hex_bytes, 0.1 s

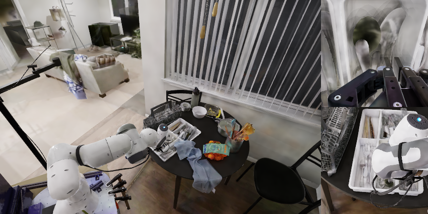R -3 1197 992, -8 94 32, -65 -29 70, 11. Camera 1229, 0 61 79, 100 0 0

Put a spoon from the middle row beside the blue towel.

8037F4813800800800E15
